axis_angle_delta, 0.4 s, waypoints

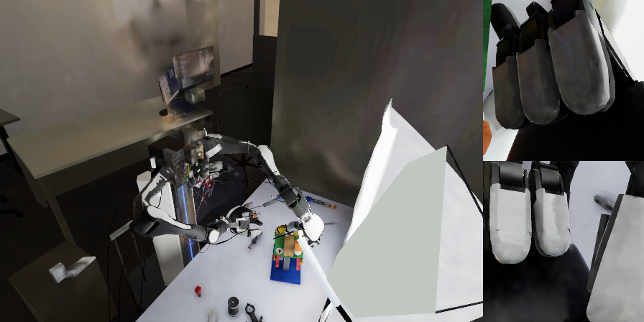R 380 -9 199, 83 27 -49, 31 -95 0, 28, tips 33 101 75, 35 47 79, 22 77 10, 38 76 -3, 52 74 -17. L 532 50 170, -36 -30 -88, 87 23 -43, 67, tips 29 -114 77, 31 -21 80, 21 -71 12, 36 -70 -1, 51 -70 -13. Camera 782 -809 1092, -45 72 -53, 85 53 0

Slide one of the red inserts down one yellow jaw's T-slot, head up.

right position: 0.0 0.0 0.0; rotation: 0.24 -0.71 0.66 0.2; gripper: 3.3; thumb: 0.0 -0.1 0.0; index: 0.0 0.1 0.0
left position: -0.9 -0.5 -0.2; rotation: -0.51 0.84 -0.18 1.5; gripper: 7.0; thumb: 0.0 0.0 0.0; index: 0.0 -0.1 0.0; ring: 0.0 0.0 0.0
